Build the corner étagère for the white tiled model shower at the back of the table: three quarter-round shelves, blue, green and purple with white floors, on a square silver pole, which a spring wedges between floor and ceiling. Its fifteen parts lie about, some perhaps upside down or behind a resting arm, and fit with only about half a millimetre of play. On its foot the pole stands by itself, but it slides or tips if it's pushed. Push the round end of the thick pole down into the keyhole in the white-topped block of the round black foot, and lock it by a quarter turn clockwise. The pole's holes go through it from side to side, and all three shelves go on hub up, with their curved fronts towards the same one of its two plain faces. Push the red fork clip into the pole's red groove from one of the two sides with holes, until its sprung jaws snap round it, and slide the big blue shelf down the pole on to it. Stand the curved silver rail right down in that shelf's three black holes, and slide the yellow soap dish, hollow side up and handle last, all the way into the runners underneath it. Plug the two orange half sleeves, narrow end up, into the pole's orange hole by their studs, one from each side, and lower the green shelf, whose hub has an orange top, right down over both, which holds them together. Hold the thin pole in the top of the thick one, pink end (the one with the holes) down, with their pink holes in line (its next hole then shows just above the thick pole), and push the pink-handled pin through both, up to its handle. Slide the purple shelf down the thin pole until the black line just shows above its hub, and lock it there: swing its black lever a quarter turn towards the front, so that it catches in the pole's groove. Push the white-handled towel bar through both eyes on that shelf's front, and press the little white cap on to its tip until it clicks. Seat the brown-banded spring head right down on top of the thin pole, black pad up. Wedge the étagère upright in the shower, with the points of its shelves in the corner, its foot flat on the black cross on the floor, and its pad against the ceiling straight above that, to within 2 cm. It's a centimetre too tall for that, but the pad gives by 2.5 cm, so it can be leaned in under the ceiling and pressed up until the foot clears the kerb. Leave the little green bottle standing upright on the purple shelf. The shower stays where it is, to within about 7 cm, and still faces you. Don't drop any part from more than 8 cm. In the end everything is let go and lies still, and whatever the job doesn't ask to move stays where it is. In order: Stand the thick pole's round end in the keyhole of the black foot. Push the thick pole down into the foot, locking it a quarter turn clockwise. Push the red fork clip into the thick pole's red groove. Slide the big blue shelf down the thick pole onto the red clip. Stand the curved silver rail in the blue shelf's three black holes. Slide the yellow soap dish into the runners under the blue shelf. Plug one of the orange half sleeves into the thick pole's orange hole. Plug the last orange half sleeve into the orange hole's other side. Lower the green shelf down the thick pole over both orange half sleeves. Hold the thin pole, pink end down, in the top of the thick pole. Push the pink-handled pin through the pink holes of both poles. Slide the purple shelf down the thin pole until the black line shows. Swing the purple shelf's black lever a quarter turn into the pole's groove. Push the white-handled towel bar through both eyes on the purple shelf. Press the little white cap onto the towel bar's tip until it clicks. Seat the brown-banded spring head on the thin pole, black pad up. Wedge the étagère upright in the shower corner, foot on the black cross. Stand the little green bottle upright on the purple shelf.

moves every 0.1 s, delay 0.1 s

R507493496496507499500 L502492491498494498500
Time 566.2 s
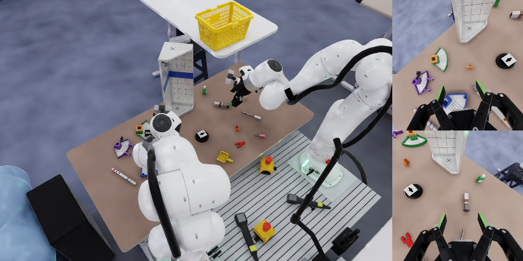C551 R543765515452583528522481596087e659655447 L457765453488586550599509509087e494656323

R513486492492514498500 L505484483496488495500
R525471485492516496500 L509469469495487496500
R532464481492516497500 L511463462495488496500
R538461478493515497500 L511462457496489497500
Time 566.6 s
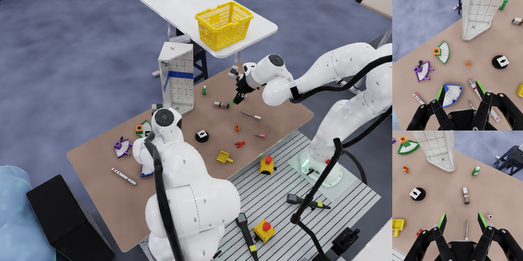C551 R552755510461588527543491590087e669658437 L460754442486590542596503527087e500658310

R537462478493514497500 L511463459496489497500
R536463478494514497500 L512464460496489497500
R536462479494514497500 L511464460496489497500
R535463479495515497500 L511464461496489497500
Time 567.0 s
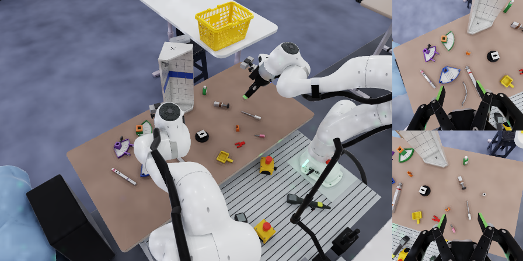C551 R567739501470592526561497579087e685666421 L465738425484592535591500542087e510667290

R534464480494516497500 L511465462496488497500
R524474486495517497500 L509473472496487498500
R517482491495516496500 L506481480496487498500
R505494497497509497500 L502494492497493499500
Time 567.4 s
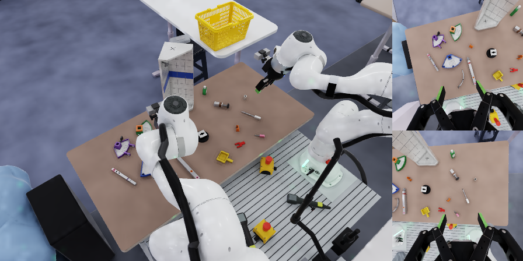C551 R578727494480595526579500561087e691673413 L468727412481595526581500559087e516675281

R500498499 L501498499
hold
hold
hold
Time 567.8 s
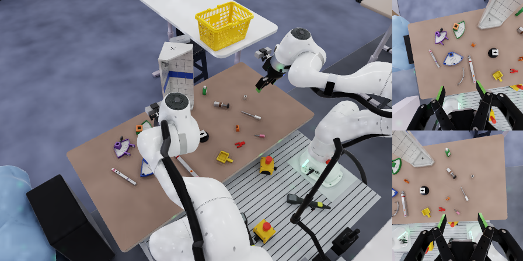C551 R578726494482595525580500560087e689672413 L468726412481595525580500560087e518675281

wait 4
R495503497495494500500 L510510505501499500460
R489505495490488499500 L520520510501498500460
R492503498492492499500 L515517508501499501460
R488504499494494499500 L510517506501499501464
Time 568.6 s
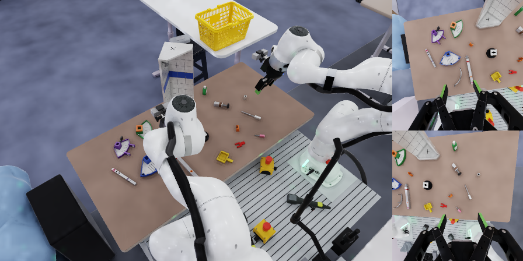C551 R575728493480597513573506568087e688669418 L474732415480595526579500561064e518674282

R485508493495493499500 L511522506501499500474
R479512492492492499500 L518532508500500500484
R484507499495494500500 L512522507500500500494
R483508497495494501500 L509519506
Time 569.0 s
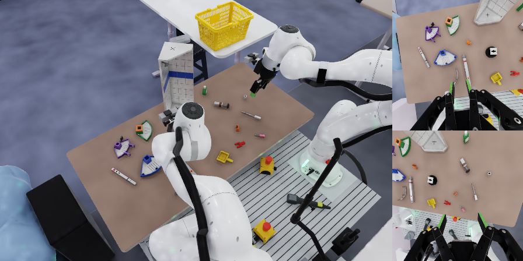C551 R569732491480598503566511575087e683664426 L479742417480595526579500561038e517673283

R479513492494493501500 L510525506501499501500
R472520491492492500500 L514535507
R479514497495494500500 L509524505
R482512496495495501500 L506521505
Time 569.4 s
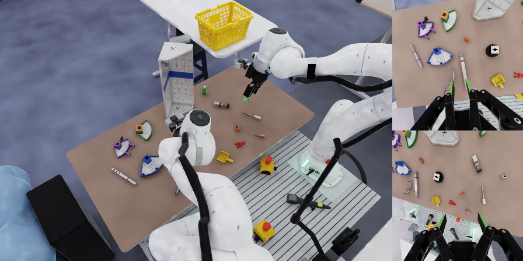C551 R560739488480598493558518580087e676659433 L484753420479594526578500562038e517671287

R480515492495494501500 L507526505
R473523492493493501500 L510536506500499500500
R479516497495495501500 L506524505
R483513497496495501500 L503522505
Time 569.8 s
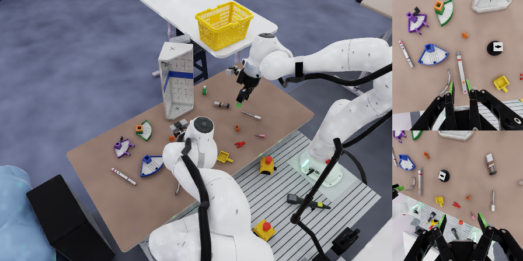C551 R551747485479596483549526583087e666656442 L487765422479594526578500563038e516666294

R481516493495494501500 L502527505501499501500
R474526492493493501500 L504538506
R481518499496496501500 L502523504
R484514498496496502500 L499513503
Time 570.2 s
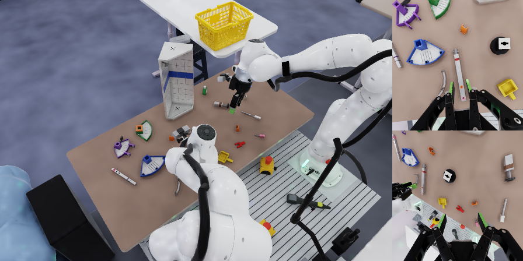C551 R543755483480595475543532584087e657655448 L489776423479594526577500563038e515663302

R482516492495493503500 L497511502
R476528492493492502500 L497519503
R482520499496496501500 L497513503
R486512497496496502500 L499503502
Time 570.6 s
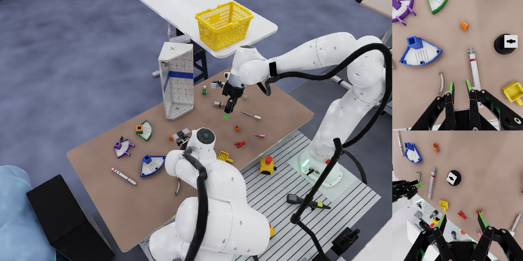C551 R536764480480592466535539585087e648655454 L488782424479594526577500563038e515661307

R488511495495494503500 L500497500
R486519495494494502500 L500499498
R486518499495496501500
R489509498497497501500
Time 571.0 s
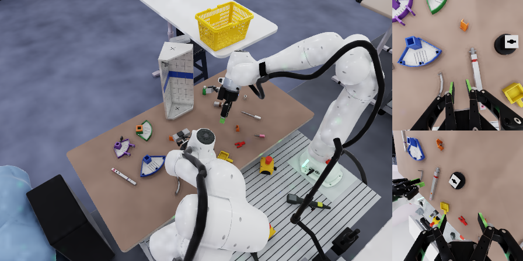C551 R531770478479589459527546585087e640657458 L488781425479594527577500563038e515661308

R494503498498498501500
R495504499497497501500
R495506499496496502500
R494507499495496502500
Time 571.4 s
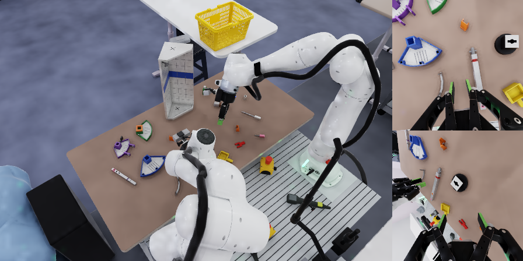C551 R529772477479587454522549584087e636658460 L488781424479594527577500563038e515661308

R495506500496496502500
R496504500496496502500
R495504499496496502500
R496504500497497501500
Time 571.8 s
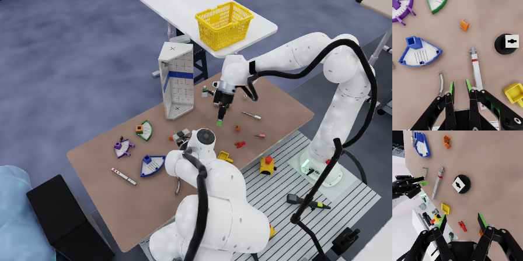C551 R527774476480583449515555582087e633659463 L488781424478594527577500563038e515661308

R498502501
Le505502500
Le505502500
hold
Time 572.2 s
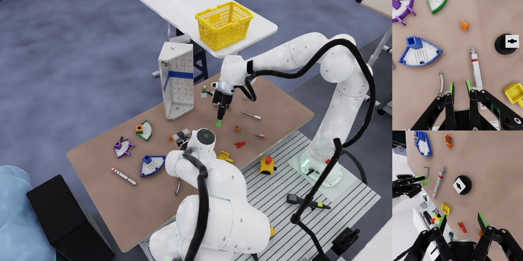C551 R527775476480583448514555582087e631660464 L488781424478594527577500563038e515661308

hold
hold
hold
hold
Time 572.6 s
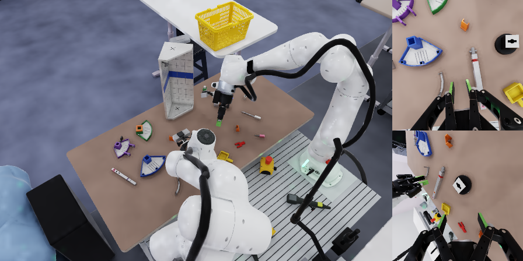C551 R527775477480583447514556582087e631660464 L488781424478594527577500563038e516662307

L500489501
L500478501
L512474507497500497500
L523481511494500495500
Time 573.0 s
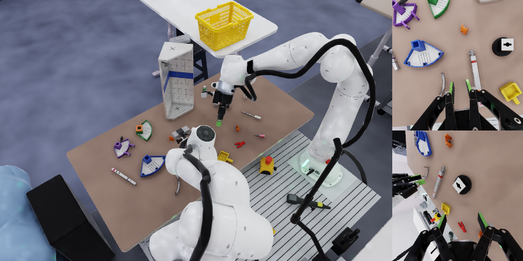C551 R527775477480583447514555582087e631660464 L489774425479594526577500563038e516662306

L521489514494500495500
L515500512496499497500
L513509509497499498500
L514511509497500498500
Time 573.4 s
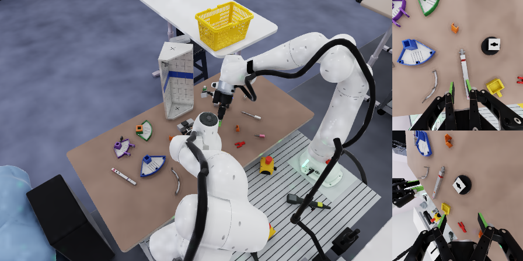C551 R527775477480583447514556582087e631660464 L498774430486597518577500564038e514660311

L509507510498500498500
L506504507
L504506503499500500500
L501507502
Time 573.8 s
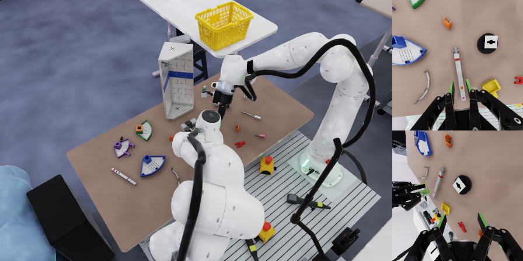C551 R527775477480583447514556582087e631660464 L501776432487598516577500563038e512659316

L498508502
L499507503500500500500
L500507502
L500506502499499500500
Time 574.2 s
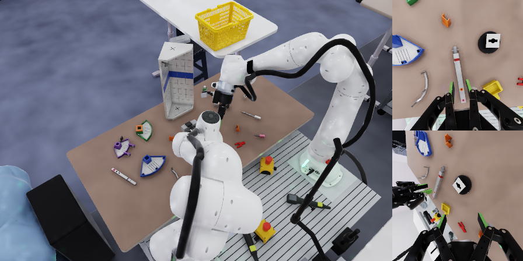C551 R527775477480583447514556582087e631660464 L501779432488598515577500563038e511658319

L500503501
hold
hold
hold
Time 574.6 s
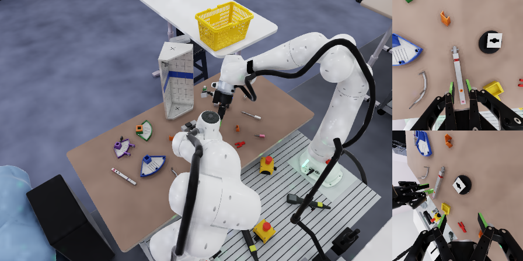C551 R527775477480583447514556582087e631660464 L501780433488598514577500564038e511658321

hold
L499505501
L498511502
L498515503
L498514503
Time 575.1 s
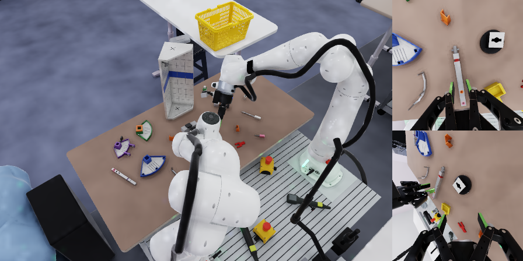C551 R527775477480583447514556582087e631660464 L500783433488598514577501564038e510658323

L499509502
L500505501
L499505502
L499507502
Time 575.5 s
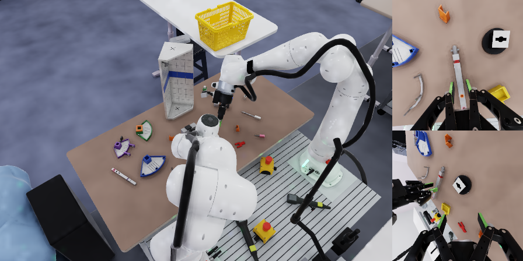C551 R527775477480583447514556582087e631660464 L500786433487598514577501564038e509657327

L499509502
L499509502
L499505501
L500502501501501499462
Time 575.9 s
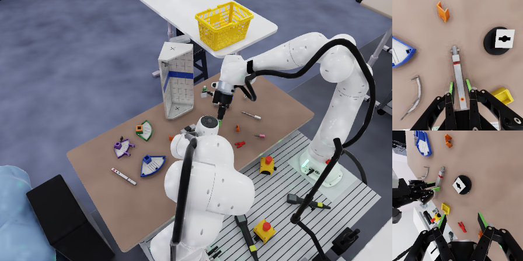C551 R527775477480583447514556582087e631660464 L500789434487598514577501564038e508657329

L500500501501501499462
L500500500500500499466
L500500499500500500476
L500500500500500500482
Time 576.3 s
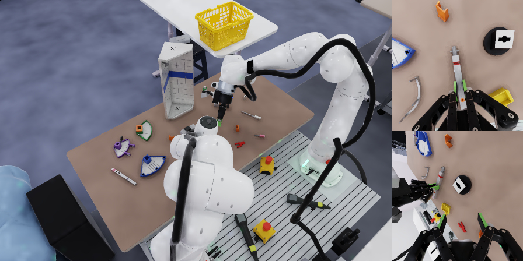C551 R527775477480583447514556582087e631660464 L500789434488598515577500564018e508657329

L500500500500500500482
L500500500500500500482
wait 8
L500487500
L500474500500499499490
L501470501503494493490
L503477501506491488490
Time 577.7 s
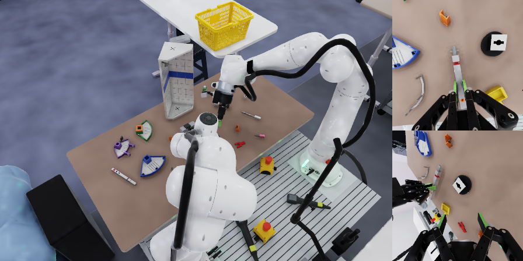C551 R527775477480583447514556582087e631660464 L500780435490598516574496567018e509657324

L501484503507490486490
L501481506507490486490
L503478509506490486490
L503479509505490485490
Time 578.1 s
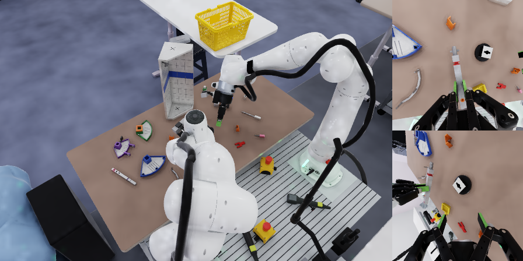C551 R527775477480583447514556582087e631660464 L500773437507597525559475577018e507658317

L503479511504491485490
L503479512504491485490
L503479514503490485490
L504480515503491484490
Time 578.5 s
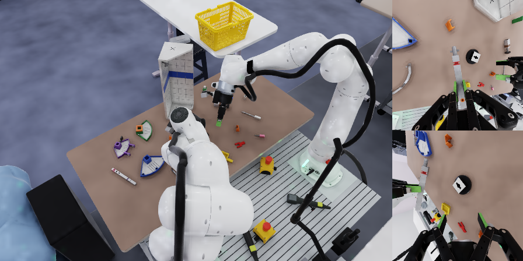C551 R527775477480583447514556582087e631660464 L501764442523592532540461583018e505657315

L504481516502491484490
L503482517502491484490
L503483517501491484490
L504483518501492483490
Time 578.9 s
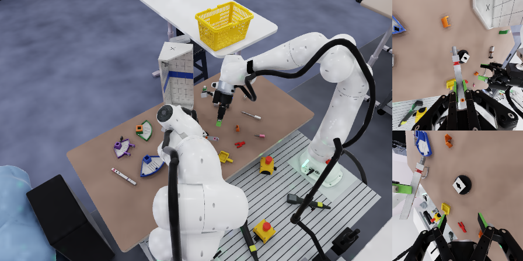C551 R527775477480583447514556582087e631660464 L503756448539584539517452586018e501657317

L503486518501492483490
L503487519501492484490
L503488518500493484490
L503488519499493483490
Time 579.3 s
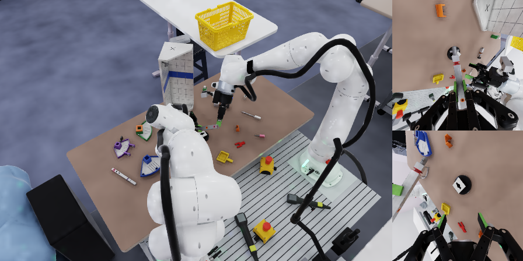C551 R527775477480583447514556582087e631660464 L504751455553572544494451587018e498656323

L502490519498493483490
L502492518498494483490
L503493517498494483490
L501495516498494482490
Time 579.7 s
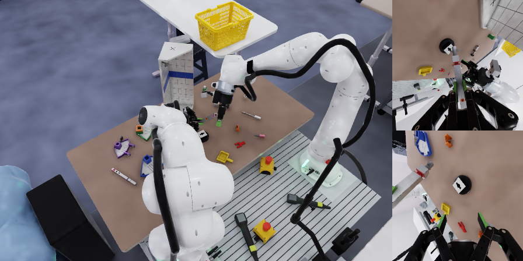C551 R527775477480583447514556582087e631660464 L505747462565559547474459587018e494656330

L501497515498495482490
L501498515498496482490
L500501515497496483490
L501503513496496483490
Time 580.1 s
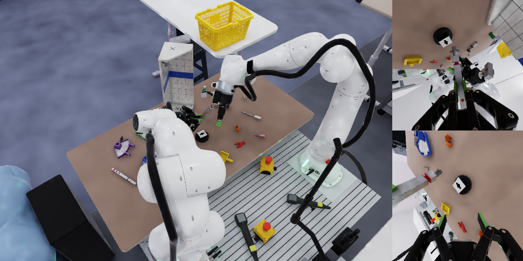C551 R527775477480583447514556582087e631660464 L506747468576543549459473587018e489656340

L500505511496497483490
L500506510496498482490
L499509508496498482490
L499510506496498484490
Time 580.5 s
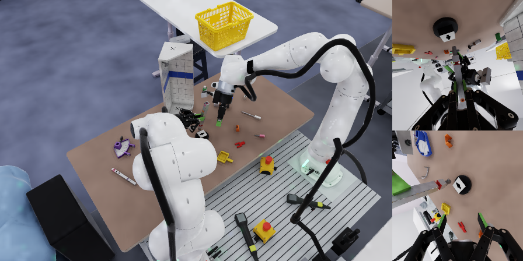C551 R527775477480583447514556582087e631660464 L507751471583526549451492587018e485659349

L499506504498499490490
L499503503500500496490
L499503503
L499506501500499498490
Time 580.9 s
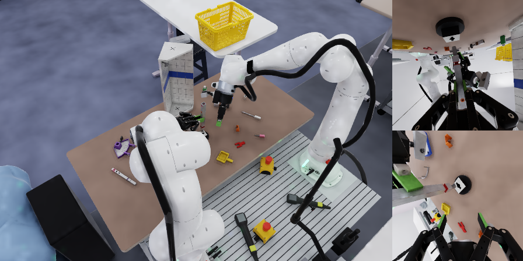C551 R527775477480583447514556582087e631660464 L507754472585520549450498587018e482661356

L499507501
L499507501500499498490
L499506501
L499503502
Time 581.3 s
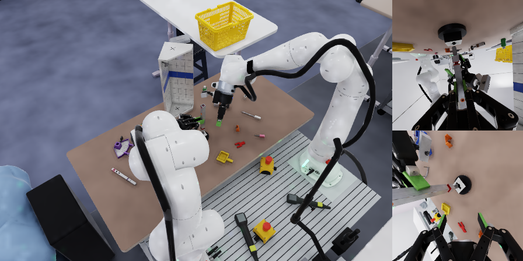C551 R527775477480583447514556582087e631660464 L507757472585519549450500587018e481662358

L499500502
L499498502
L499498501
L499498501
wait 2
L498502501
L498504501500498501490
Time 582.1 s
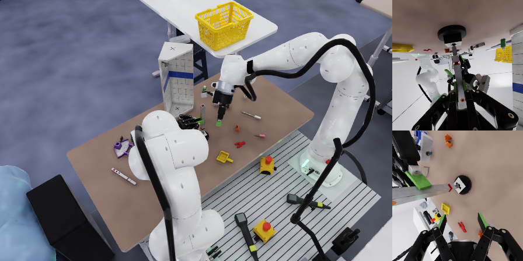C551 R527775477480583447514556582087e631660464 L506757472585518550450500586018e481662358

L499507500
L501507500
L500504500
L499502501
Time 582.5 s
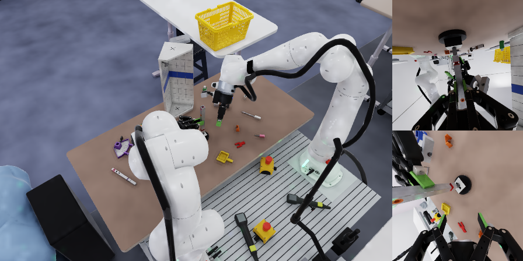C551 R527775477480583447514556582087e631660464 L506759472584519551448500586018e480662358

hold
hold
L500504501
L499508501
L499509501
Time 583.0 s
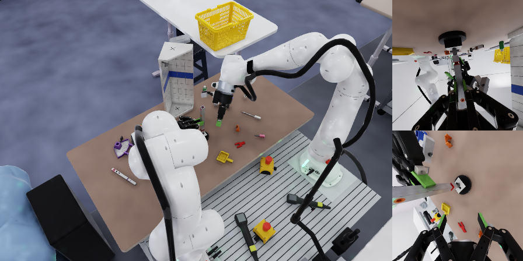C551 R527775477480583447514556582087e631660464 L506760472584519551448500586018e480663359

L500508501
L500509500
L500511500
L500513500
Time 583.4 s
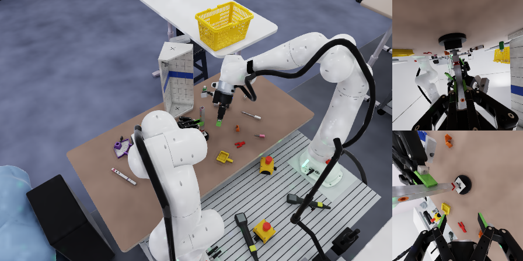C551 R527775477480583447514556582087e631660464 L506760472584517551448500586018e480663360

L500515500
L500517500
L500517500
L500517500499499503490
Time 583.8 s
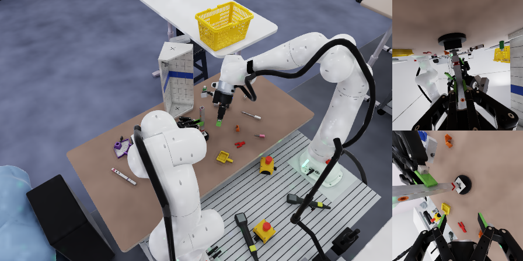C551 R527775477480583447514556582087e631660464 L506760472585516551449500586018e479663360

L500517500499499503490
L500517500498499503490
L500517499498499503490
L500517499498499503490
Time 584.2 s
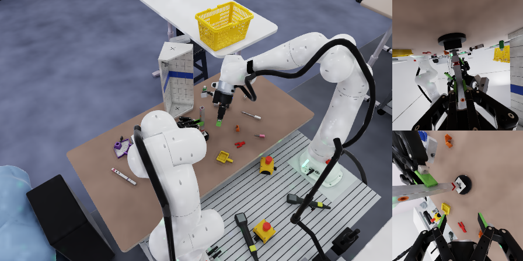C551 R527775477480583447514556582087e631660464 L506760472584516551448499586018e479663361

L500517499498500503490
L500517499498500503490
L500517499498500503490
L500517499498500503490
L500517499498500503490
L500517499498500503490
L500517499498500503490
L500514499499500502490
L500511500
L500511500
L500512500
L500514500
L500516500
L500518500
L500519499
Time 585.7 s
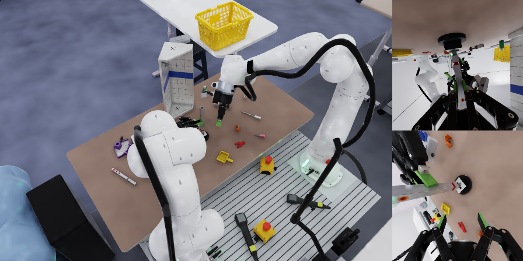C551 R527775477480583447514556582087e631660464 L506760472585515551449499586018e479664361

L500519499498499502490
L500519499498499503490
L500519499498499503490
L500519499498500503490
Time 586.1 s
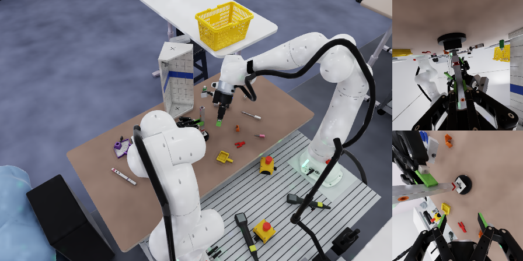C551 R527775477480583447514556582087e631660464 L506760472585514551448499586018e479664361

L500519499498500503490
L500519499498500503490
L500519499497499504490
L500519499497499504490
L500519499498499504490
L499519498498500503490
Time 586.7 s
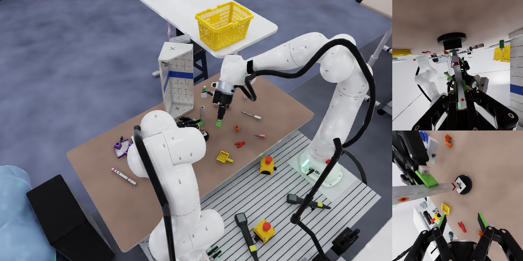C551 R527775477480583447514556582087e631660464 L506760472585514551448499586018e479664361

L499519498498500503490
L499519498498500503490
L499519498498500503490
L499519499498499503490
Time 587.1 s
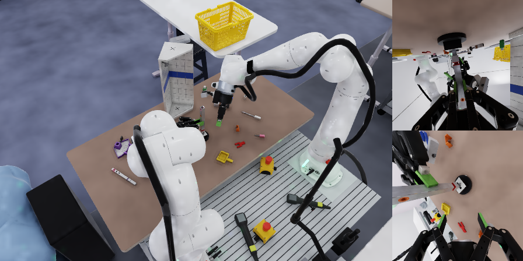C551 R527775477480583447514556582087e631660464 L506760472585514551448499586018e479664361

L499516499498500502490
L500512499
L500512499499500502490
L500513499
L500515499
L500517499
L500519499
L500522499498499502490
